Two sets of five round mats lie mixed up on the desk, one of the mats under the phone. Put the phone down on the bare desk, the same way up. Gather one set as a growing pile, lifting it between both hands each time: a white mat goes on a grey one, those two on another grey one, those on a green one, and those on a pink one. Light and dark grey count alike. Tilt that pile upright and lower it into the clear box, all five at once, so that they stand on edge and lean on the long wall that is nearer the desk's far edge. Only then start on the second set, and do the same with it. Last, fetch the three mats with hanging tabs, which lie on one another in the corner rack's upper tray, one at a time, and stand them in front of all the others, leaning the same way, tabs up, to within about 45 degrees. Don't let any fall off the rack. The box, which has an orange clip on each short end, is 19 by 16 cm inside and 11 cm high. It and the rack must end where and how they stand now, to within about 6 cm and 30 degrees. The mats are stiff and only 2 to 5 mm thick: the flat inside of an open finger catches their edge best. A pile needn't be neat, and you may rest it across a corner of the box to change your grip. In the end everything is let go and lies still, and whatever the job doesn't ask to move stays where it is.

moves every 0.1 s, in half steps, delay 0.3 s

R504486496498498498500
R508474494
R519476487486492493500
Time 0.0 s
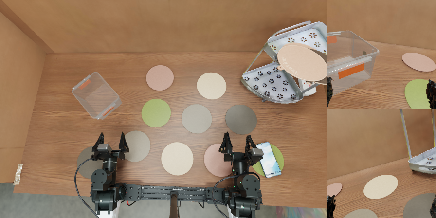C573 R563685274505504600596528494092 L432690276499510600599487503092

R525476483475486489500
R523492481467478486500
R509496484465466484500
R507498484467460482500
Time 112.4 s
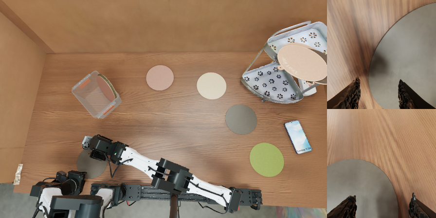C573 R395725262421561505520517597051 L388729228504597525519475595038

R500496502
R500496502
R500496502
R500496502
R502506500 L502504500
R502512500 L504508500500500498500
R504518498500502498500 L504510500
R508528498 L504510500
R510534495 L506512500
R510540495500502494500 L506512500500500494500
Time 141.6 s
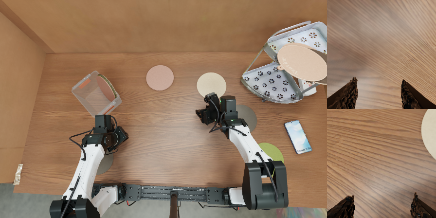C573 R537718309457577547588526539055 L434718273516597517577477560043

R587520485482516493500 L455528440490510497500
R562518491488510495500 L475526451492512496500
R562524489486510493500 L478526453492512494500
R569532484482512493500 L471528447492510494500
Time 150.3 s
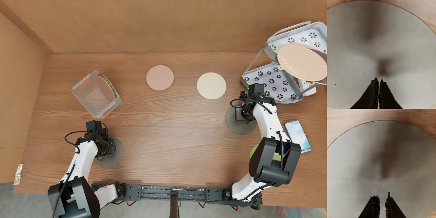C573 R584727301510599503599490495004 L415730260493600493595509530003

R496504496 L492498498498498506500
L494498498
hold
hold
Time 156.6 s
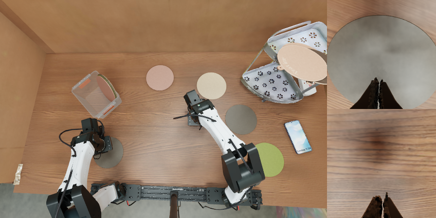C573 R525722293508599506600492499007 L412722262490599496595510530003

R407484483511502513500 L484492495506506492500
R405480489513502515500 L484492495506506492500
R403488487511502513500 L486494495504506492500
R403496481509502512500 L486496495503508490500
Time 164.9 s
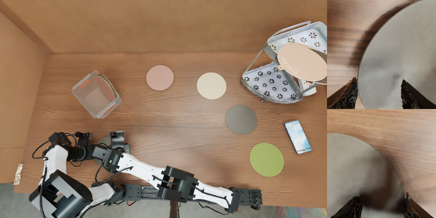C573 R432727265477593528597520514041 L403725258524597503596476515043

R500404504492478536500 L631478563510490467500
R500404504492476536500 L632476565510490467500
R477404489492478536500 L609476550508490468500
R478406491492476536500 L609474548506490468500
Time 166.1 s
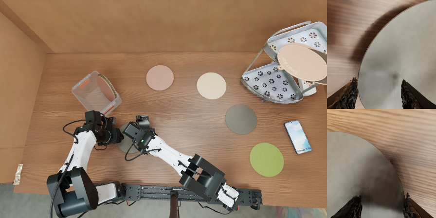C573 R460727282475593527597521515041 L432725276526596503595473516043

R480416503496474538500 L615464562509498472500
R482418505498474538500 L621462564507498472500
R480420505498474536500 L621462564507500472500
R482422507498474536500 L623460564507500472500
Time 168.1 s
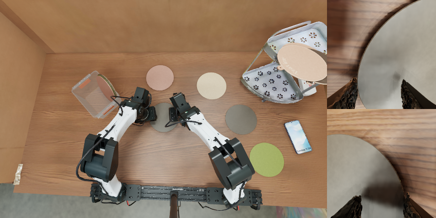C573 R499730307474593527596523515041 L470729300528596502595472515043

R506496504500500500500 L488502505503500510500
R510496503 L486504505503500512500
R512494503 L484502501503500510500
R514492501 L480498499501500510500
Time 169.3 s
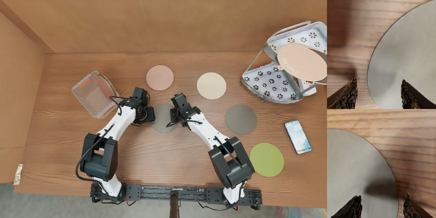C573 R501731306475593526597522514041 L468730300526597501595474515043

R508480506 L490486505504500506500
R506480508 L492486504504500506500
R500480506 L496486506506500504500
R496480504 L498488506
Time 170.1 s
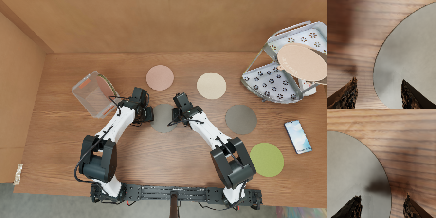C573 R503729307475593526597522515041 L466729300523597503596477515043

hold
R495484512504500502500 L505486510502500498500
R489468525508500504500 L507474522506498498500
R485460555516496509500 L508466546510492497500
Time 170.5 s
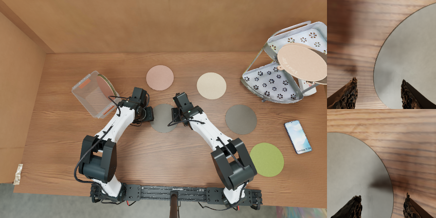C573 R502729306475593526596522515041 L466729300523597503596477515043

R480456583525492513500 L508462572516484497500
R481462597527488513500 L506464584516476499500
R486484569518490507500 L499482560508478502500
R485508565514488505500 L497496562506476502500
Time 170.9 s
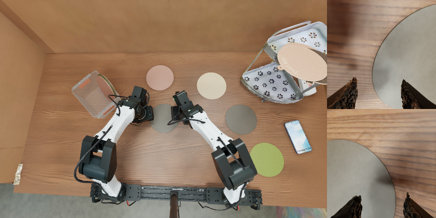C573 R501724312471590532595525517041 L467725304523597506596476515043

R486524569514486505500 L495508566504474502500
R484522587518484509500 L494508578506470502500
R489522565512488505500 L495506564506474502500
R485522565512486505505 L493506566508472502500
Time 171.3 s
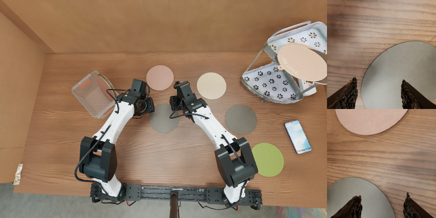C573 R499718325464583542593527525041 L468720313522596515594475522043

R480522573516484507505 L494508572508470500500
R481522589521482511500 L494508584510468499500
R489528563512486507500 L493512564506474500500
R487530563512486507500 L493512564506472502500
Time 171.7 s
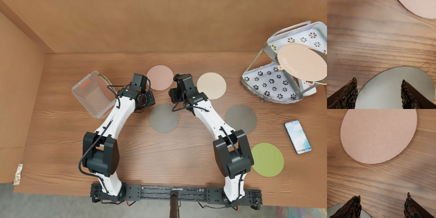C573 R497716339456575550589529535045 L468719324519595523591474532043

R482528571516484509500 L494514570506470502500
R476526587521484511500 L494514580508468502500
R485534561512486507500 L493518560506474502500
R487538561512486507500 L491520559504474502505
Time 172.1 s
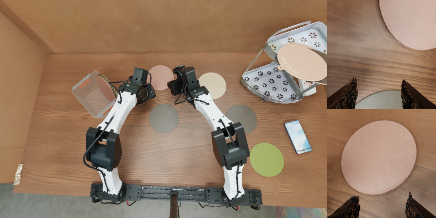C573 R495715351449566555585529544045 L468718334516594530587472541043

R483536567514486507500 L493522562504472502505
R482536573516486509500 L493524564504472502500
R485542561512486507500 L491528553502474502500
R490542537506490506500 L492526536500480502500
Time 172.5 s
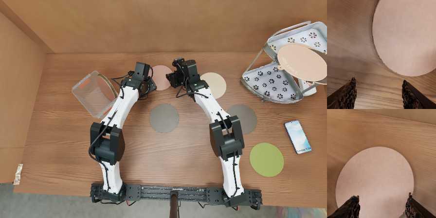C573 R493714362443558558581528552045 L468718343512593536582471548048

R489544529506492504500 L494528532502482502500
R489544529506492504500 L496530532502484500500
R489548529506492504500 L498532534504486500500
R495552524502494502500 L498532534504486500500
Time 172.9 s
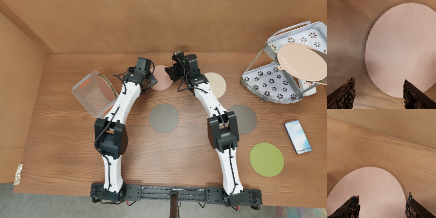C573 R492715369438552559577527557045 L467719348508592538579471554048

R497554520500496502500 L497530528502488500500
R499554510 L499530520500490500500
R498558500494498500500 L499532512498492500500
R500562496492498498500 L498534506496494502500
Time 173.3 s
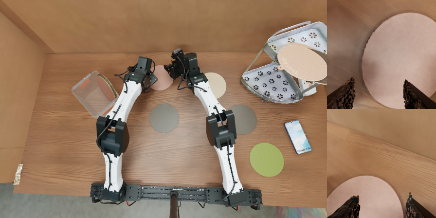C573 R491716373436549560576526560045 L467720350507592540577470557048

R500566494490498499500 L498536504496494502500
R502564494490498499500 L498534506496496500500
R502564496490498499500 L496534506
R502562496492500498500 L498534504
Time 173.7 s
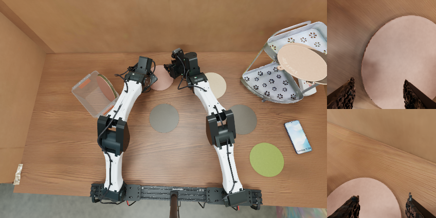C573 R491716373435548559575526561045 L466721351506592539576470558048

R502562496492500498500 L500534504
R502560496492500498500 L500534504
R500554496492500498500 L500532504
R500534498 L500528504
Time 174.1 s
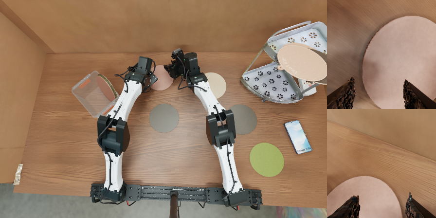C573 R491718373435549559575527561045 L466722351506592539576470558048

R500508502 L500512506
R498488504 L501496510
R498486504 L501490510
R498486504 L500492506
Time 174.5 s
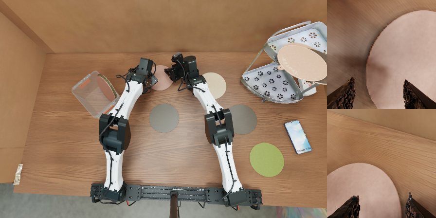C573 R492726372436552556575528559045 L466726350505593537575472560048

R498486504
R500488504
R500490502
R500494502
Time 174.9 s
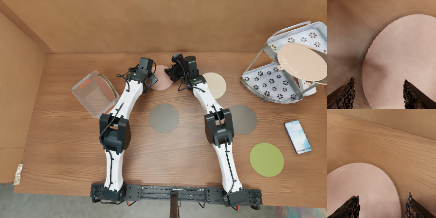C573 R491725372436552557575528560045 L466725351505592538575471559048

R500494500
R500494500
R500496500
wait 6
R500506500 L498508498
R500512498 L498516498
R502520498 L498520498
R502530494 L498528494496498502500
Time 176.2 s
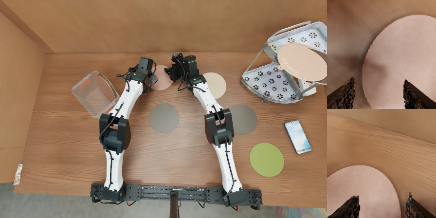C573 R491724372436551557575528560045 L466725352506592539575471559048

R504538492494500498500 L495534488494498502500
R503548490490500497500 L495536488494500502500
R503550488490500497500 L497530490
R503550488490500497500 L495528486494500502500
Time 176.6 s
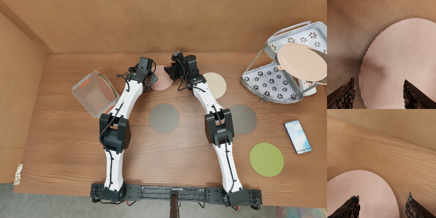C573 R491723373435549559575527561045 L466726352506592539575470559048

R503550488490500497500 L495528484494500502500
R503550488490500497500 L495524486494500502500
R503550488490500497500 L495524484494500502500
R503550488490500497500 L495524484492500502500
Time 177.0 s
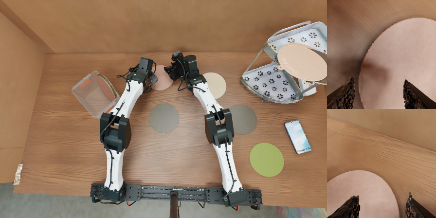C573 R491723373435549559575527561045 L466727353506592540575470559048

R503548490490500497500 L495524484492500502500
R503542490492500498500 L495522484494500502500
R502526494 L495518486
R502506498 L498508492
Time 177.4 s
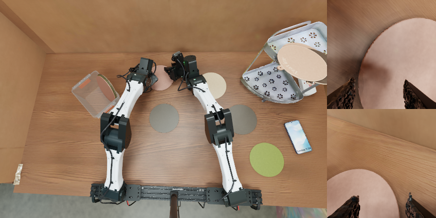C573 R491726373436550558575527560045 L466728353506592539575470559048

R500492502
R500490504 L500496502
R500490502 L500496502
R498490502 L500496502
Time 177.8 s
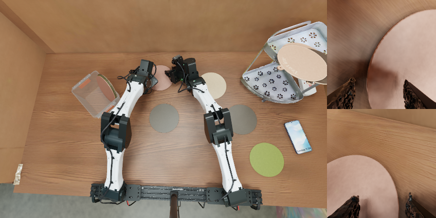C573 R492731371436553556575529559045 L466731351505593536575473560048

R498492502
R498492502
R498492502
R498492502
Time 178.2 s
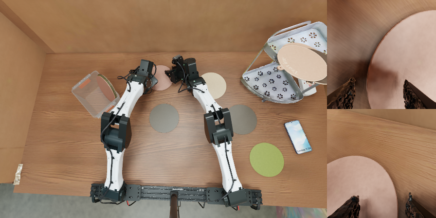C573 R492730372436552556575528559045 L466730351505593537575472560048

R498492502
R500492502
R494516498 L504508504
R490538497 L508518506
R488546491 L510522503
R487554483492500496500 L512524501
R487556479490500497500 L516526501
R487550483492502496500 L518524505
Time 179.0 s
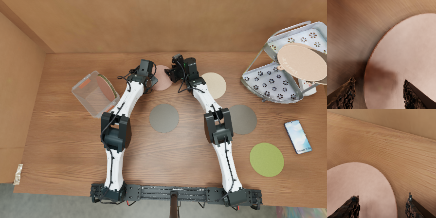C573 R491730373435549559575527560045 L466731352505592538575471560048

R481548475490498499500 L520522509
R472550467490496499500 L527522513498500498500
R466548460488492499500 L529520511500504494500
R459544452484486501500 L528520505500506492500
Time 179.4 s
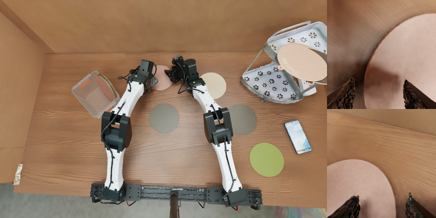C573 R491731373435548559575527561045 L466731353504592539575471560048

R449526447482482501500 L532500502501508488500
R439508441482476503500 L536482500503510486500
R431486445484476505500 L542454498505510486500
R423468452488476505500 L550428495509512484500
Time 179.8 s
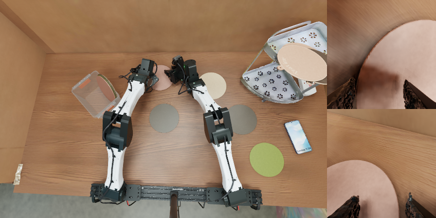C573 R490730372433547557573528562045 L467731355505591541574469559048

R424454456492476506500 L552412495509512484500
R424442462496478508500 L554396497511512483500
R426434462501480510500 L552396497513512483500
R428424462503482510500 L552402497513512483500
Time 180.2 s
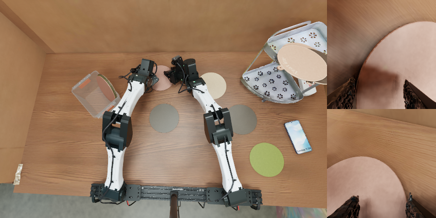C573 R490730370433551553573531561045 L467730354506592540575470559048

R429414450505484510500 L551410483511512485500
R429404440505484510500 L550422469507514486500
R428400426507486510500 L548430453507516486500
R428400418509486510500 L547434446507518486500
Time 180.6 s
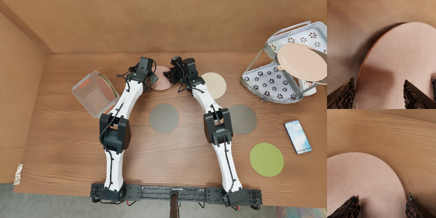C573 R490730368432553551572533561046 L467723352506591541574468559048

R429414402507488510500 L547442436509520486500
R430428393505488510500 L549448431511520483500
R432442383502490508500 L548456423509522484500
R432450381502488508500 L548460421507522484500
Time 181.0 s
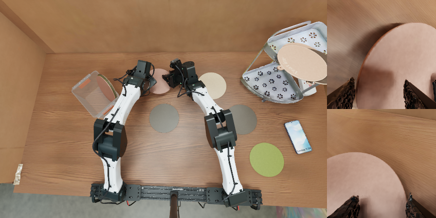C573 R488723358433551553573533560046 L465719342507591541575468558048

R433452403502488508500 L551460443507520484500
R435452403501488510500 L551460445509520484500
R435452395503488510500 L551462441511520481500
R432454393501486510500 L551462437509520482500
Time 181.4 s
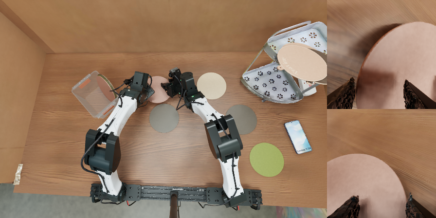C573 R487722346434551555574532559046 L463719331507591541577469556048

R432454391503486510500 L549462437507520482500
R434454387503488512500 L551464435509522482500
R434458383501488510500 L553466433509522482500
R434458381501486510500 L551468431507522482500
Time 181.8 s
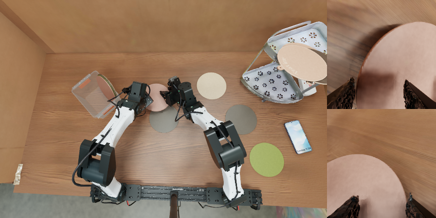C573 R485722333436551557576532557046 L462719318508591541578468554048

R434458381501486512500 L551468431509520480500
R434460377501486512500 L550468429509520480500
R434462375499486514500 L548468427507520480500
R436462375499486514500 L546468428507520478500
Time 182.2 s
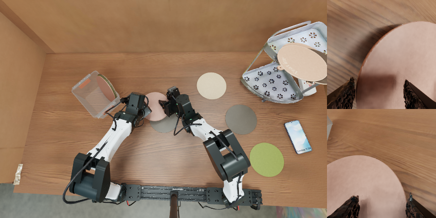C573 R484721321438551559578532555046 L460720307509591541579468553048

R437464373499486514500 L546468426507518478500
R441464397499486514500 L549468449509516478500
R441464399499486514500 L549468449507516478500
R438464391499484516500 L547470442507514478500
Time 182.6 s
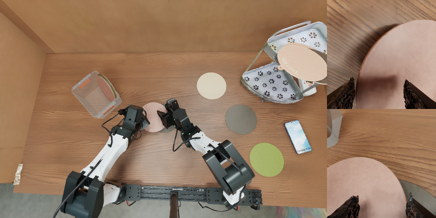C573 R482721305440551562579532552046 L458720291510591540581469550048

R438466377497484516500 L542472428505514476500
R441466401497482516500 L544472452505512476500
R441464401497482516500 L544472454505512476500
R440464393497482518500 L543472446505512478500
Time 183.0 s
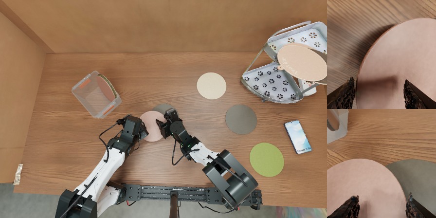C573 R481720294441550563581532549046 L457720279511591540582469549049

R438466379497482518500 L539474432505512478500
R438478381495480516500 L539482438505512478500
R438492385495480516500 L539490444507512476500
R441492401495478516500 L542490460505512478500
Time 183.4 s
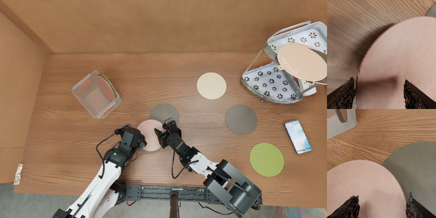C573 R479720282442550564581532548046 L455721268512591539582469548049

R441504411493476514500 L545490476507512476500
R442518417491474511500 L548492490507512476500
R461534436490478503500 L538500494505510482500
R479544451492484496500 L530500500505508488500
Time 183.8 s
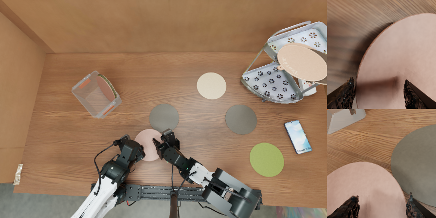C573 R478721275442548566581533548046 L454724259513592538583469546049

R482530461494484498500 L530490508507508488500
R493522472496492496500 L518496505504506494500
R499512482500496494500 L510500501500504498500
R503510490502500494500 L504506496498502502500
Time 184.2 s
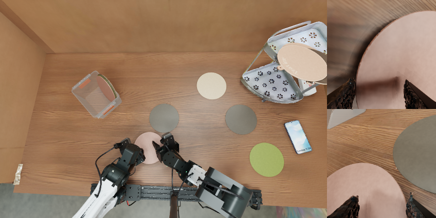C573 R478726272443550565582532548046 L454728257513592538584469545049

R510510493504504492500 L500508494496502502500
R512510495504506492500 L498506494498502504500
R518510499504504492500 L494502494
R522508501504506492500 L490498493498500502500
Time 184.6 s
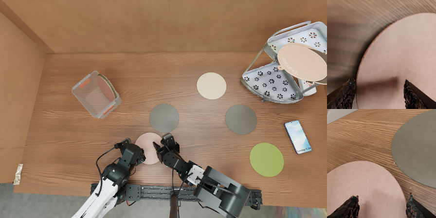C573 R478727272443550565582532548046 L454729257512592537584471545049

R524504503504504492500 L488494491
R524498507504504492500 L488492491500500500500
R524496509504504494500 L490492493
R518492509504504496500 L496494494
